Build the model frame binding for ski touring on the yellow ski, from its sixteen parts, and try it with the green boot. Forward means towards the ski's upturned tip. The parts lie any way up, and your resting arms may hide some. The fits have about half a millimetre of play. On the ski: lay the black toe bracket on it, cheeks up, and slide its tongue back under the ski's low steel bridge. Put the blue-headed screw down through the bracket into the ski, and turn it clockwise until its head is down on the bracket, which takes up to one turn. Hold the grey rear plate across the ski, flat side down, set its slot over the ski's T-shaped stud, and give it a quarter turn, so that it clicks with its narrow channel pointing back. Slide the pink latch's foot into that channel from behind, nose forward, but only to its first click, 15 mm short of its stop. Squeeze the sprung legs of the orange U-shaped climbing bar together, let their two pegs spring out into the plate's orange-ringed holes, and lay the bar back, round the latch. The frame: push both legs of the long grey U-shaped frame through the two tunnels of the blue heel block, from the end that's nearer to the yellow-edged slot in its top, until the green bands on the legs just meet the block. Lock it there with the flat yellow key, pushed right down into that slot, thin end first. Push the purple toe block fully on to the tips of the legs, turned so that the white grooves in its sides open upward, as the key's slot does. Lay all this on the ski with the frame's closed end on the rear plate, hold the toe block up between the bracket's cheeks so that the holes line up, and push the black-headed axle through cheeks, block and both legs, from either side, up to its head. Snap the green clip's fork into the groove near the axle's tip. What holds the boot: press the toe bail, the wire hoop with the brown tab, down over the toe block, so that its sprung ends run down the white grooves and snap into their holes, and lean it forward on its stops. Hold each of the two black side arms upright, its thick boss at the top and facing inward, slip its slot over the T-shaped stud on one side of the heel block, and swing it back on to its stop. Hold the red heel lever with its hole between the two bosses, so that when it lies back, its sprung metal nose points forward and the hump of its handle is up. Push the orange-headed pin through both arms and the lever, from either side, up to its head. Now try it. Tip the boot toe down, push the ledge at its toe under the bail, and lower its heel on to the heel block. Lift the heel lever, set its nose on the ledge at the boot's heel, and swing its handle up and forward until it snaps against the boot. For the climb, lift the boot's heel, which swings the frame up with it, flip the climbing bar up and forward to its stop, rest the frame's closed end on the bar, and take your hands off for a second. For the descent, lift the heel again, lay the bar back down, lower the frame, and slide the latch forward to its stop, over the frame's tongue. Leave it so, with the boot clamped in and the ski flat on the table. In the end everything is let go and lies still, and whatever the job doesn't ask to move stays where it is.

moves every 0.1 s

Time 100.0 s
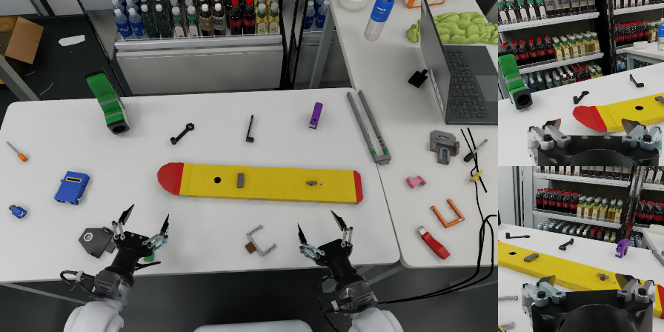C562 R542701323471525592594488533090e603684174 L440698328518530594596514477090e405674171

R500487500 L500487500
R500475500 L500474500
R496469506504498496500 L497470499499505503500
R492472511507496492500 L494476498497511507500
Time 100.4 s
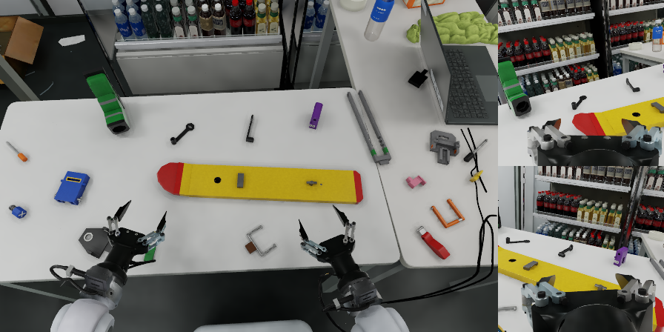C562 R541693324470524592593483534090e604684177 L440690327523533592594515471090e401671172

R487484517510495489500 L486487498496513510500
R483492521511495487500 L483496497495514510500
R483501523510495486500 L480503496494514510500
R483500523510494487500 L479503497495513510500
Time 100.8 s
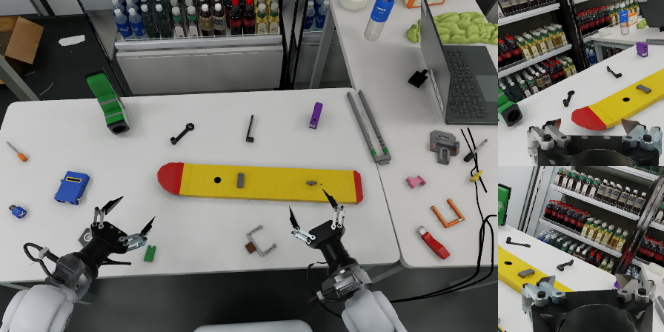C562 R535690332467515593585461536090e608687188 L435688325537544582583524450090e388657176

R484502523510494486500 L480504497495513510500
R484502523510494486500 L480504497494514510500e476465518
R483502523510494487500 L480504497494514510500e478466520
R483502524510495486500 L480505497494514510500
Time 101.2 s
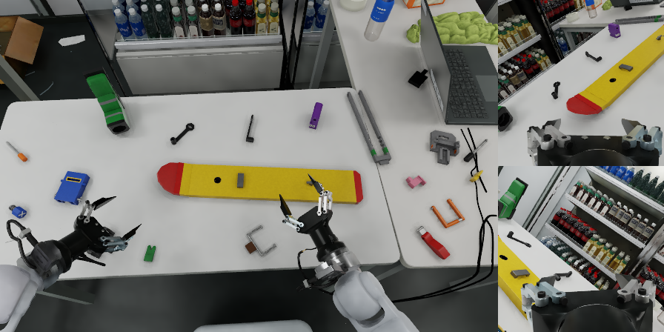C562 R528690342462507592572440535090e610689201 L428690323547556568566529431090e378644183

R484503524510495486500 L480506497494514510500
R484503523510494487500 L479505498495513510500
R484504523510494486500 L480505497495513510500
R484504523510495486500 L481506497494514510500
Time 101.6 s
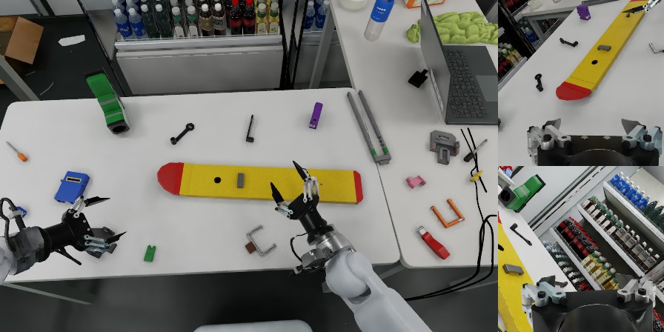C562 R521690351455501589555422529090e610690214 L422692321551568552545530416090e373633193

R484503524510495486500 L481506498494514510500
R484503524510494486500 L480506497494514510500
R484502524510494486500 L481506496494514510500
R485503524510495486500 L481506497494514510500
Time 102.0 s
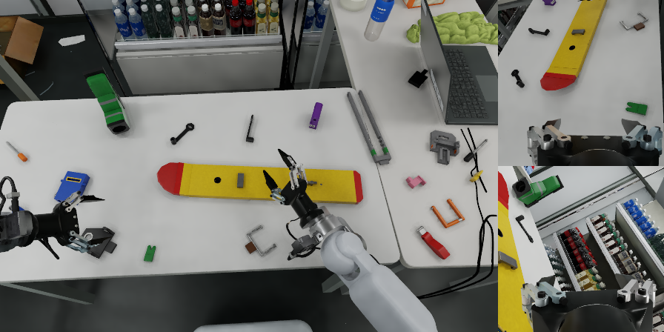C562 R514691360447497585536409519090e609689227 L415694319551579535522527406090e370619205

R484502523510495487500 L481507496494514510500
R484502523510495487500 L481508496494514510500
R484502524510495486500 L482508495494514510500
R484503524510494486500 L482508495493514510500
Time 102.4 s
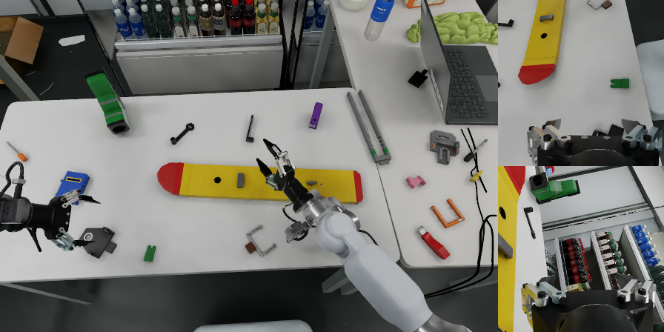C562 R507692369440496580516401506090e606687240 L409696317545588517497520402090e370606218

R484502523510494487500 L481508495493514510500
R485503523509495487500 L481507496494514510500
R487502519508496490500 L482508495494514510500
R490500516507497492500 L483509495494514510500
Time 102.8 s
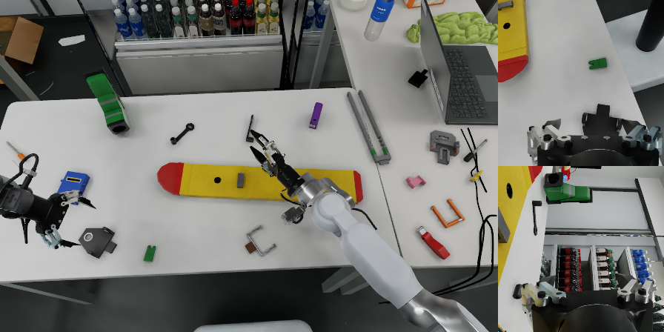C562 R501692377434495575499400493090e603684250 L403699315534594500474510404090e374597231

R495502509503499495500 L486511495494514509500
R499500503 L488512495494513509500
L494513497496507506500
L500512498
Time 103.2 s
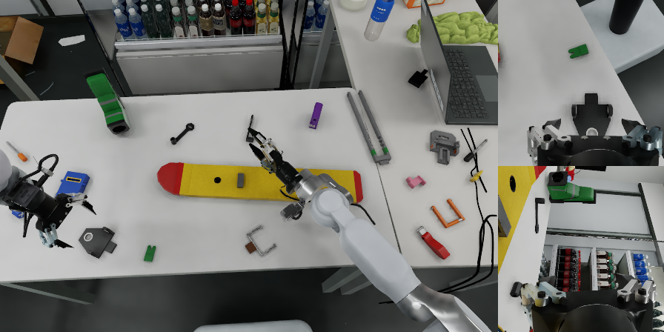C562 R501692378433496575497400492090e602683252 L399703313524596490460500408090e378594240

L500510498
L501508498
L501508498
L502508498
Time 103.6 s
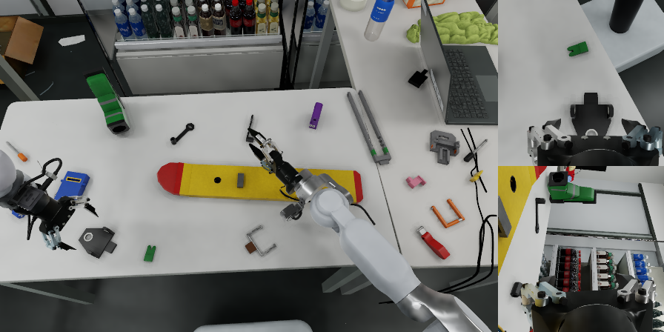C562 R501692378433496575497400492090e602683252 L400706313524597490460500408090e378595241

L502508498
L502507498
L501504499
hold
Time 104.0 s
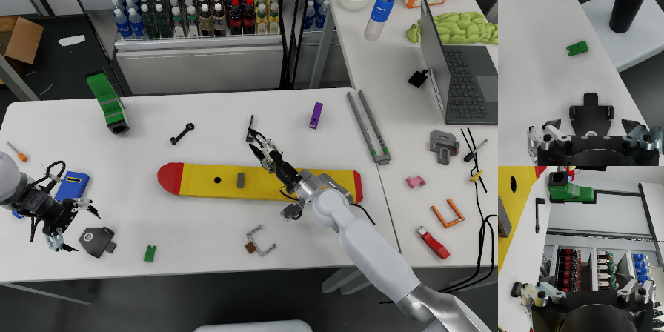C562 R501692378433496575497400492090e602683252 L400708313524597490460500408090e378595242

hold
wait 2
L502507498
L503513497
L505518494
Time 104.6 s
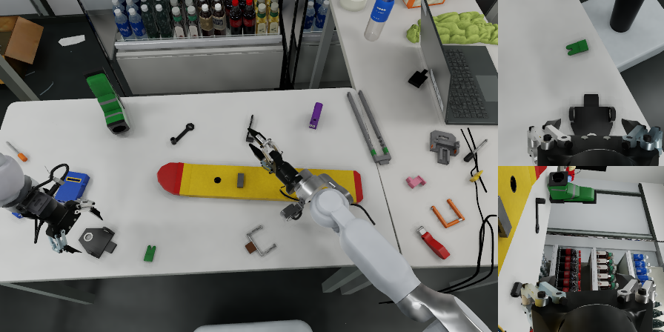C562 R501692378433496575497400492090e602683252 L401712312524597490460500408090e378596242

L505518495
L505516495
L503510497
L502508498
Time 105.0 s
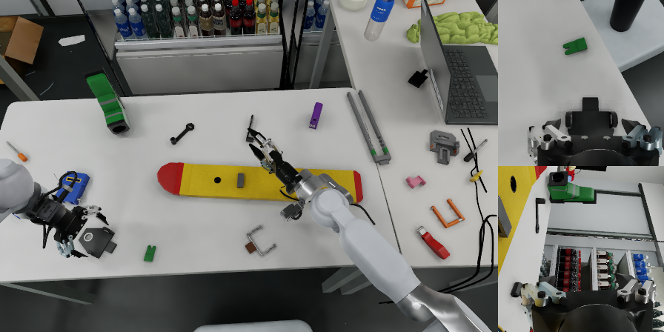C562 R501692378433496575497400492090e602683252 L403717311524596490460500408090e378597244

L502508499
L501508498
L501507499
L501506499
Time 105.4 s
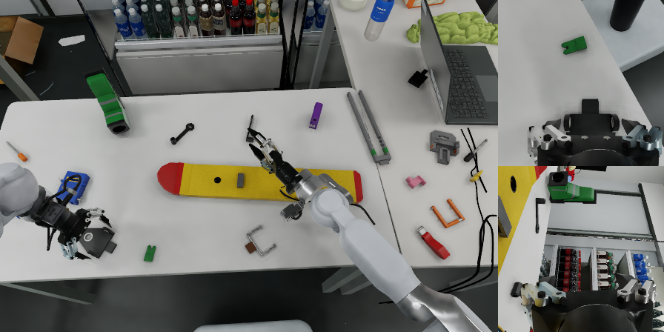C562 R501692378433496575497400492090e602683252 L403720311524596489460500408090e379598245

L501506499
L501506500
L501504500
hold
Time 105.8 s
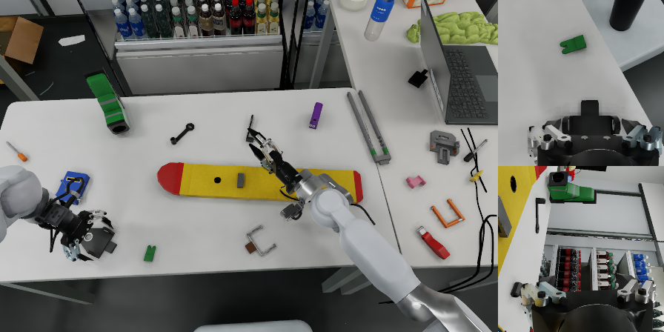C562 R501692378433496575497400492090e602683252 L404722310524596489460500408090e379599246

hold
hold
L499499501500500500472
L499499501500500500472
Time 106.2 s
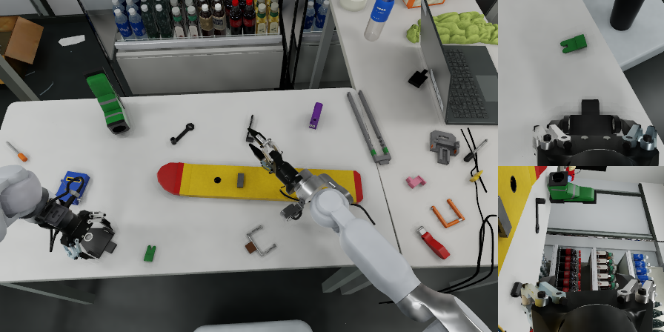C562 R501692378433496575497400492090e602683252 L404722310524597489460500408079e379599246

L500500500500500500481
L501500499500500500487
L500500500500500500487
L500500500500500500486
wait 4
L500487500
L500475500
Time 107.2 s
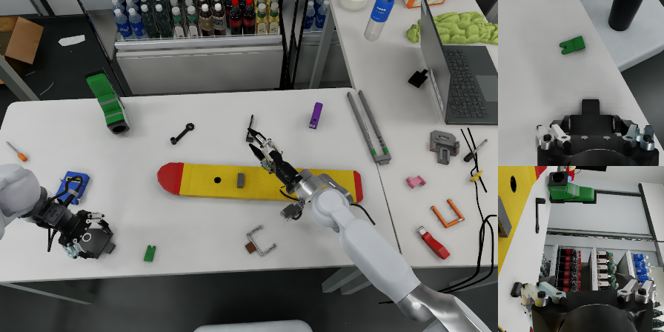C562 R501692378433496575497400492090e602683252 L403719310524597489460499408076e379598245

L513471510502498501490
L526473516502496502490
L534482518502496502490
L533491519503497502490
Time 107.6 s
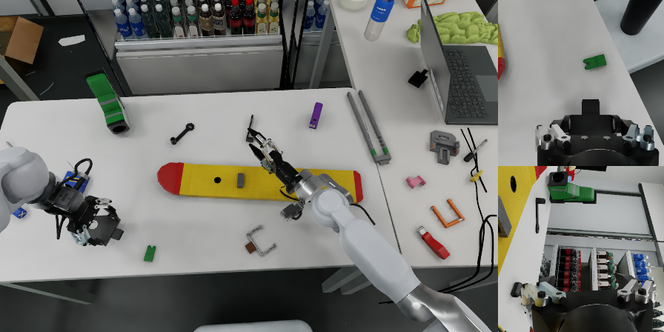C562 R501692378433496575497400492090e602683252 L413710317521598493466501406076e380594246

L532497517502497501490
L520499510
L520499510501498501490
L526499515501496501490
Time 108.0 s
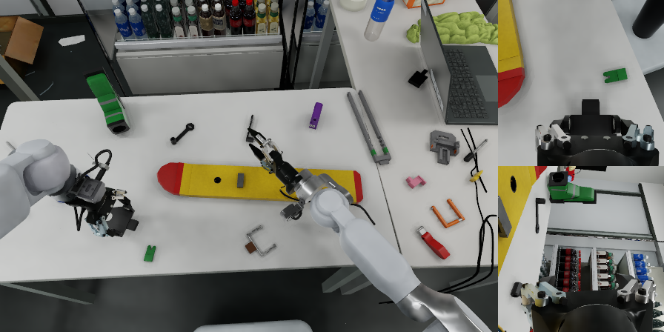C562 R501692378433496575497400492090e602683252 L422709323520598496471502404076e384592251

L534498518502497500490
L519500511
L519500509500498500490
L526500515500497501490
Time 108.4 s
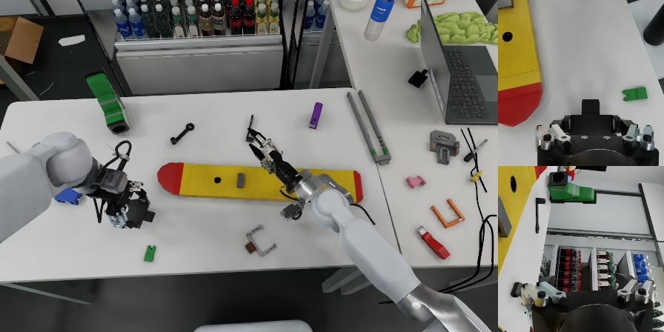C562 R501692378433496575497400492090e602683252 L432709328520598498475503403076e388591257

L532498520501497501490
L518499512
L517500512501498499490
L525500517501496499490
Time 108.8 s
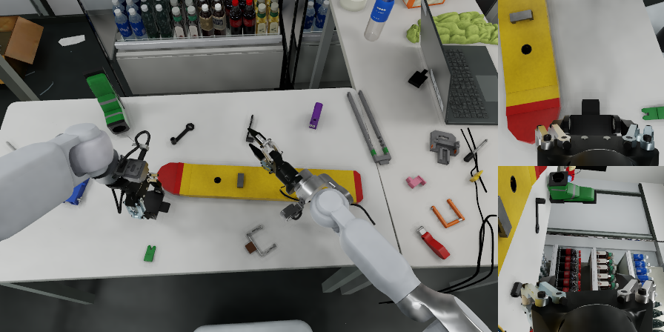C562 R501692378433496575497400492090e602683252 L442709334520598500479504402076e393591264

L532499520501496500490
L519500512
L518500512500498499490
L524500516499496499490
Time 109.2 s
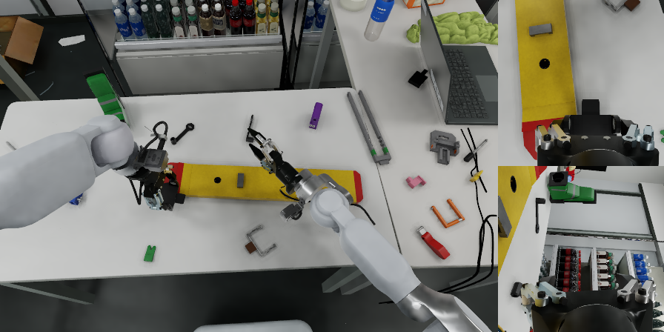C562 R501692378433496575497400492090e602683252 L451709340520598501483504402076e399592270

L532499520500497499490
L519500513
L518500513499497499490
L524500517498496499490
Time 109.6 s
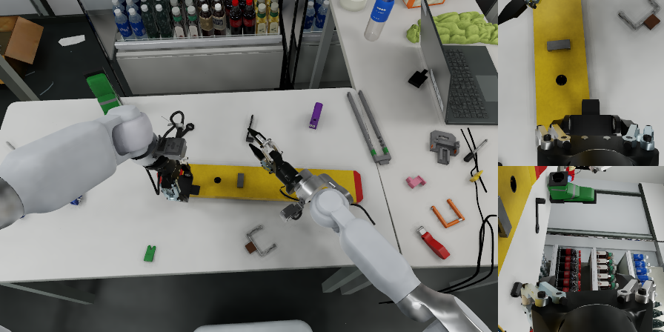C562 R501692378433496575497400492090e602683252 L461709346522598500487503401076e405593276

L532500520499497498490
L518500513
L517501512499497499490
L522501514498496499490
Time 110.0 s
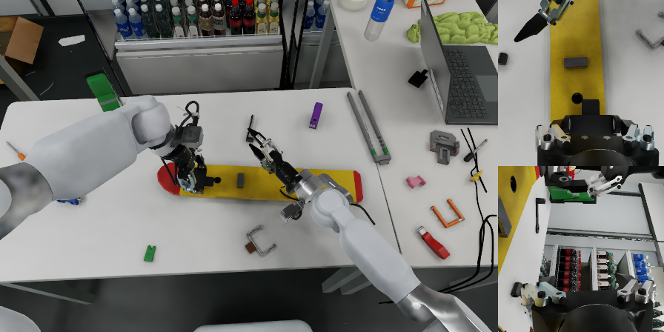C562 R501692378433496575497400492090e602683252 L471709352524597499491502400076e412596282

L525501514499498498490
L516501512499498499490
L511505508
L511507505500499499490
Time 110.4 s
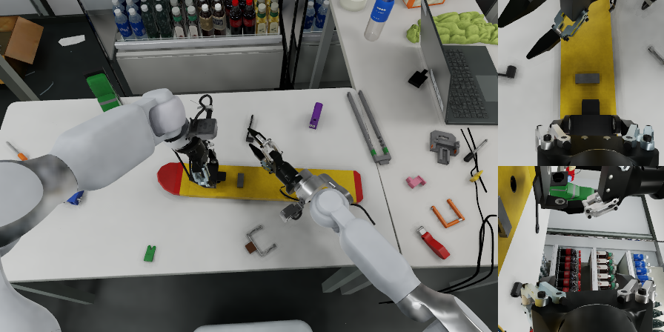C562 R501692378433496575497400492090e602683252 L477709356525597499493500400076e418599286

L509508503
L507506503499499500490
L507504502
L505503502
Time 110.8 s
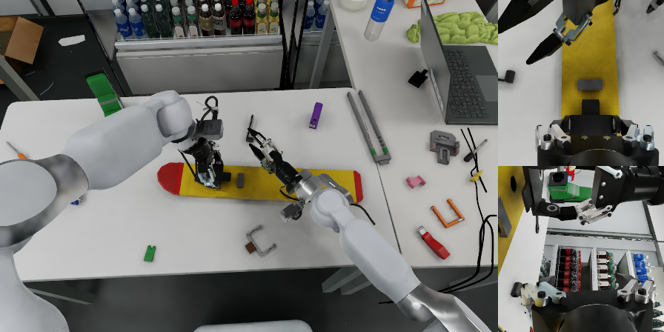C562 R501692378433496575497400492090e602683252 L480712357526597498494500400076e421601287

L503504501
L504505501
L505506500
L503504500
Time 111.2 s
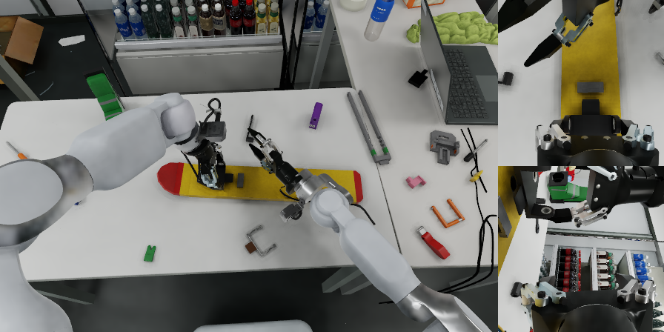C562 R501692378433496575497400492090e602683252 L482714357526597498494499400076e422602288

L501502501
hold
hold
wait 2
L503504500
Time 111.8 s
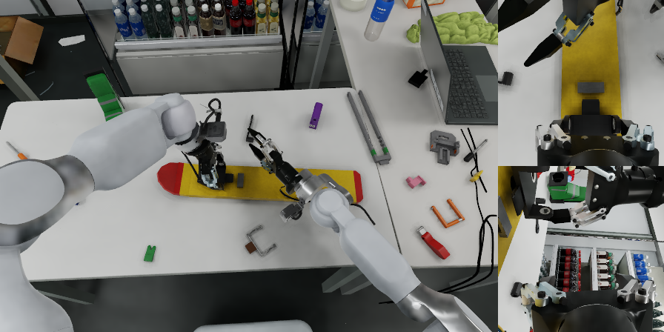C562 R501692378433496575497400492090e602683252 L482715357526597498494500400076e422603288

L505507499500499499490
L505507498
L503504498
L503502499
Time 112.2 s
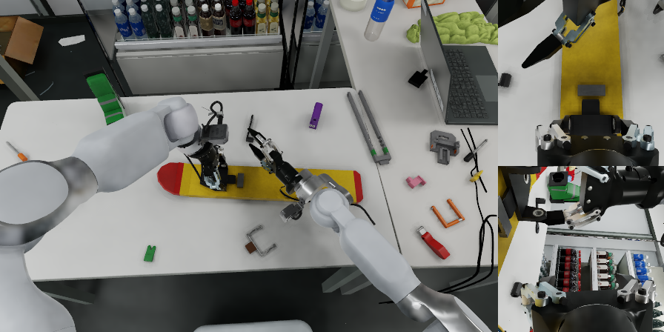C562 R501692378433496575497400492090e602683252 L484717357526596498495500400076e423604289

L504502499
L505502499
L505501499
L505500499
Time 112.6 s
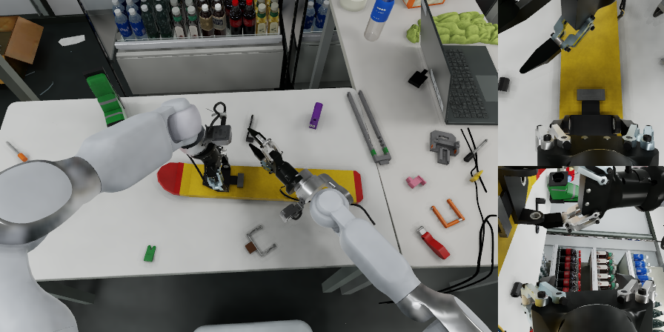C562 R501692378433496575497400492090e602683252 L485717357526596498495500400076e424604289

L505500500
L504500500
L502499500
hold
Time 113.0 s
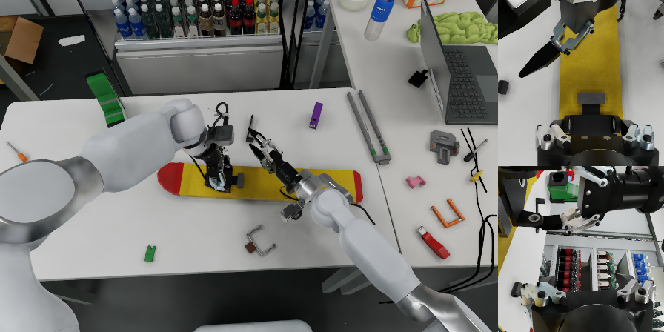C562 R501692378433496575497400492090e602683252 L487717356526596498495499400076e424604289

hold
L504500500
L507500500
L506499500
L505500500
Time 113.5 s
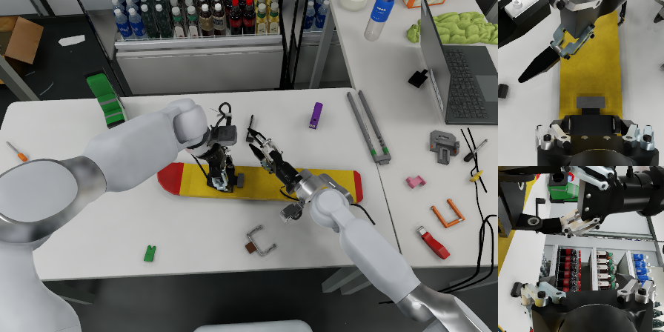C562 R501692378433496575497400492090e602683252 L488717356526596498495499400076e425605290

L507500500
L507500500
L505500500
L504500500
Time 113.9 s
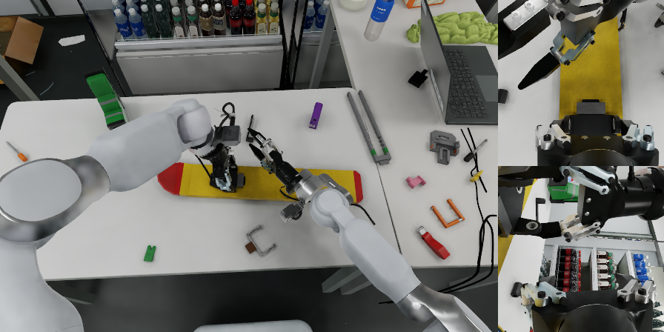C562 R501692378433496575497400492090e602683252 L491717356526596498495499400076e426605290

L503500500
hold
hold
hold
L501500500500500500514
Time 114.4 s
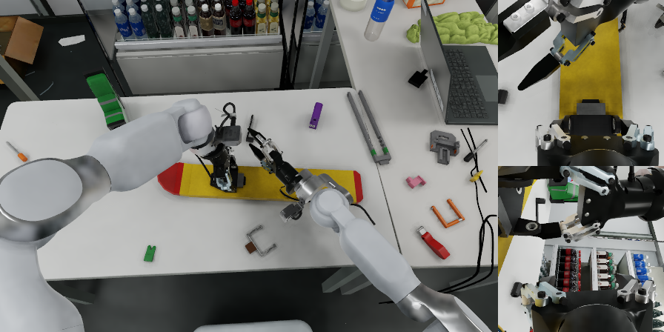C562 R501692378433496575497400492090e602683252 L491718356526596498495499400077e426605290

L501500500500500500508
L500500500500500500505
L497500500
L495493500
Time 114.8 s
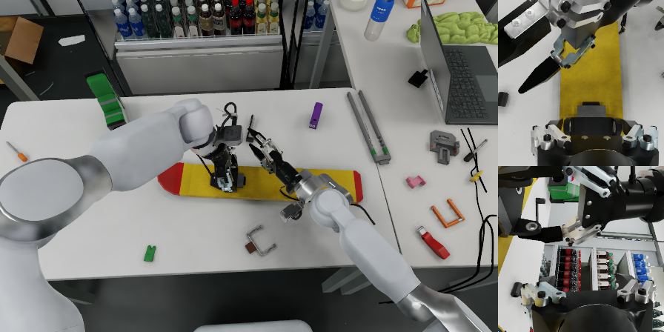C562 R501692378433496575497400492090e602683252 L491717356527596498495499400084e426604290

L494485500
L493478501
L493477501
R510501500496501502500 L491476500501498500500
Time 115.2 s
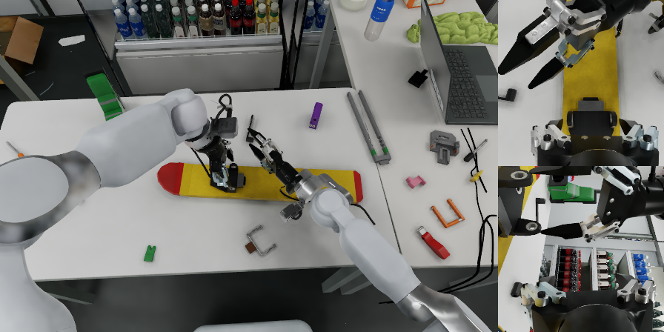C562 R501693378434497575497400493090e603683252 L489709357526596499496500400084e423600288

R520503500492502504500 L489475499502496499500
R530503499489504506500 L482485495505491498500
R534504499488505507500 L475495493507487498500
R524502499492504505500 L482501488504492499500
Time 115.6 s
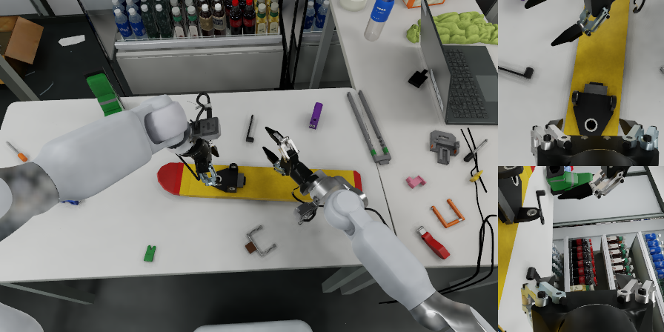C562 R513695379438504578505400508090e607683247 L480705356527596510510507401084e411596281

R525502499492504505500 L484500489504492498500
R530503498488505507500 L479499492506488497500
R528503500491505505500 L480501491504490498500e480490482
R527501499492505505500 L484501489504491498500e484488484
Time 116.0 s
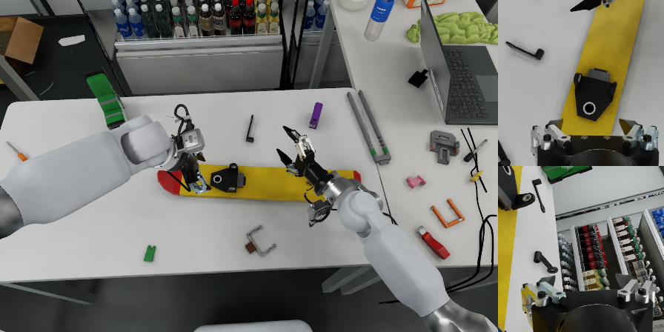C562 R523696379443511581514403522090e612682243 L472704354528593522526515404084e401595273

R531504498489506507500 L476500492506489499500
R528502499492505506500 L477503490504491499500
R527502499492505506500 L481503490504491498500
R532504499489507507500 L478501491506488498500e482495479
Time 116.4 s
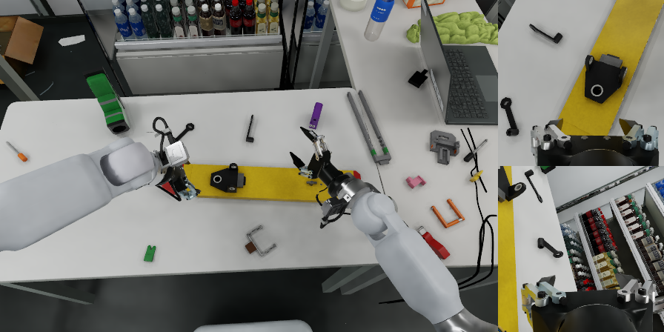C562 R535698379448518584525410535090e615682239 L462705352525590534541522412084e392596265

R528502500492506505500 L481502491505490498500e489489484
R526501499493506506500 L481502490504491499500
R531504499490507508500 L475502491506488498500
R528503499492506505500 L480503491504490498500
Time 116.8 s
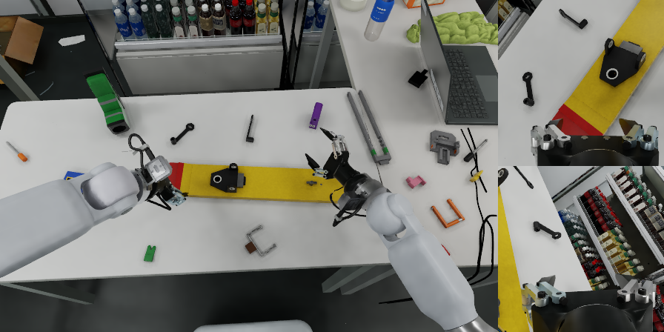C562 R547700379455525585536418543090e618681235 L453705349521586546556528422084e386595256

R528502500493507505500 L483504489504490498500e491497486
R531504499491508508500 L478502491506488498500e490497484
R527503499493506506500 L480504490504491499500
R528502499493507506500 L481504491504490498500
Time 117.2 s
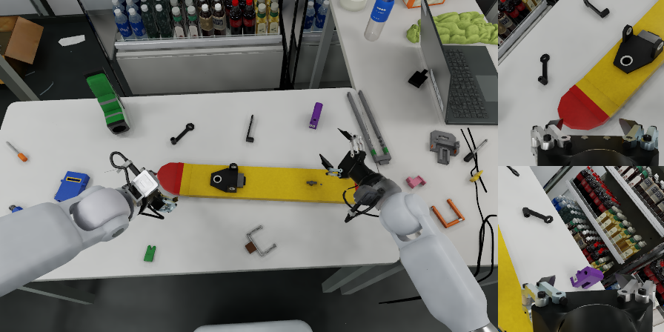C562 R559701379461531586548427548090e620680232 L444706347514582555568533434084e382596250

R532504499491509507500 L477502492506488497500
R527502499494507505500 L482504490504491498500e492503486
R527501499494507506500 L482504490504490498500e494501489
R532505499492510508500 L477501492506488498500
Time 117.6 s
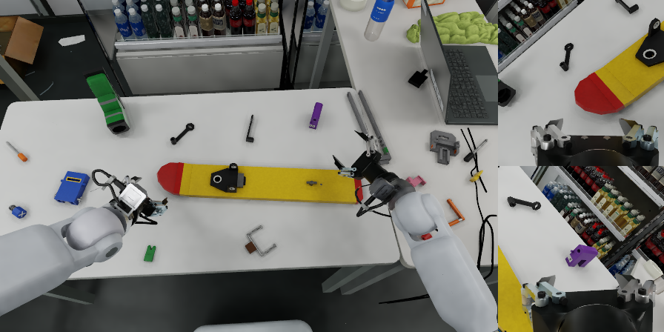C562 R570703379468538587560438550090e621680230 L435706344506576564579536450084e378599244

R528502500494508506500 L481504491504490498500
R526503499494508506500 L483505491504490498500
R533504499492510507500 L478503492506488497500
R527503499494508506500 L482504491504491498500
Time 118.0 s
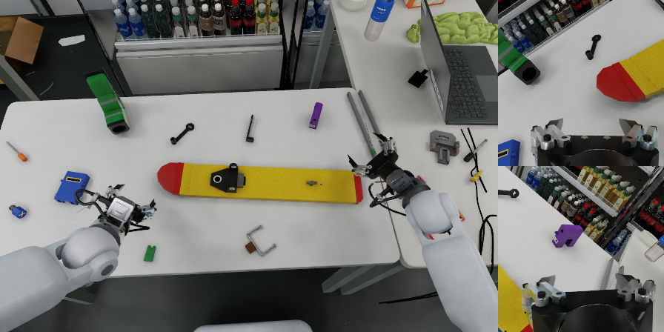C562 R582704379475544586572449547090e622680228 L426707342497571571586537466084e375604238

R529503500495508506500 L481505491504490498500
R534506499493511507500 L477503492506487497500
R528504500495509505500 L482505492504490498500
R526503500495509506500 L483504492505491498500
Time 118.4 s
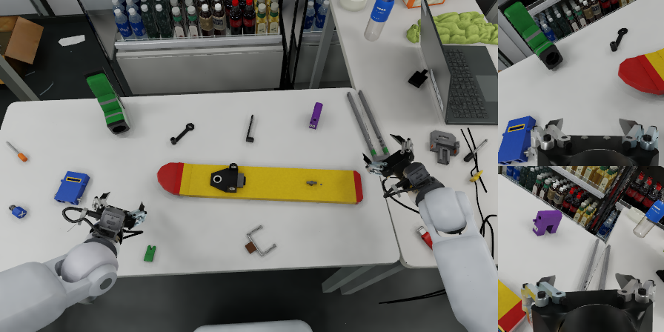C562 R593705379482550585581459541090e622680228 L417708339487565575591537483084e373607234

R533507499493511508500 L477502493507488498500
R528503500496509506500 L481505492504490498500
R528502500496510506500 L482504493504490498500
R532504500495512507500 L476502493506487498500
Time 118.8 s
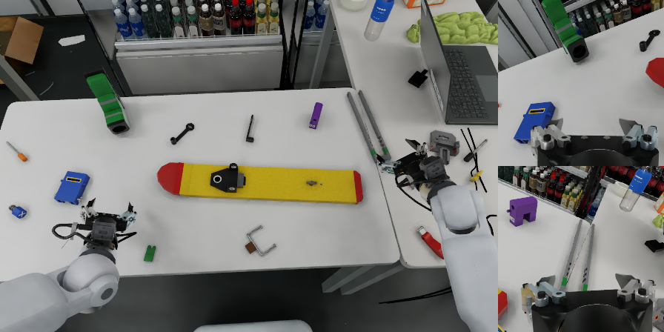C562 R605708378490556583590470531090e621680228 L408709336476559577594535503084e373610233

R528502501496510505500 L481504493504490498500
R527502501496510506500 L480504494505490498500
R532503500496512508500e536467502 L474502494507488498500
R530503499496509504500e535466502 L480504493504491498500
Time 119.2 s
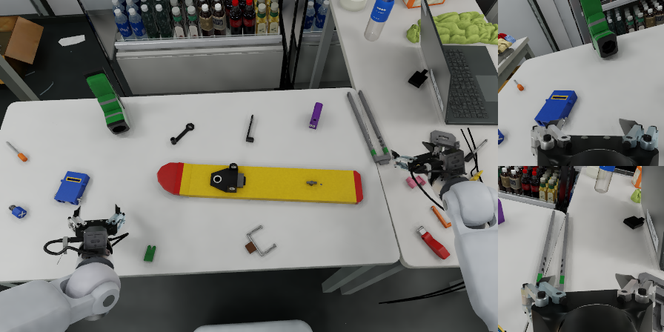C562 R617708379497560580597482518090e627674230 L398710333465553577593532520084e373612234

R529505499496509502500 L480503494504490498500
R530507500496512506500 L474502494507487498500
R528505499496510504500e517477506 L480504495505490499500
R529503499496510503500e515479506 L480504495504490499500
